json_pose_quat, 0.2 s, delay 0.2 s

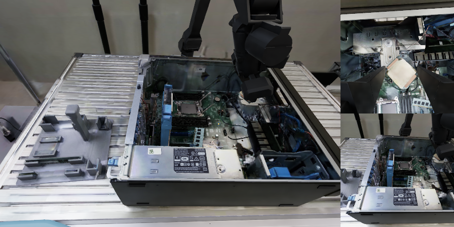R 214 325 156, -20 37 -91, 87 50 2, 57. Camera 668 330 471, -57 -34 -75, -56 82 6
{"arm": {"position": [0.214, 0.325, 0.156], "rotation": [0.182, -0.486, -0.847, -0.115], "gripper": 0.057}}

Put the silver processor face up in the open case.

{"arm": {"position": [0.183, 0.331, 0.143], "rotation": [0.192, -0.439, -0.873, -0.095], "gripper": 0.053}}
